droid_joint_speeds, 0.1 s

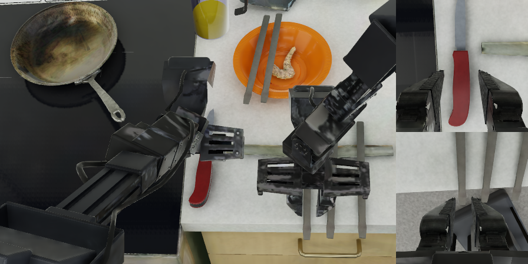R joints 16 31 37 -7 18 52, 304 -207 47, 4 -2 -100, -51 -86 0, 20. L joints -44 59 -23 16 29 -24, 465 -109 48, 38 -22 -90, -50 -86 0, 41. Camera -12 0 854, 54 -12 -84, -40 -91 -13

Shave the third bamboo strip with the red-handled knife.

[0.03, 0.04, -0.02, -0.01, 0.00, 0.05, 0.71, 0.00, 0.00, -0.01, 0.00, 0.00, 0.00, 0.38]
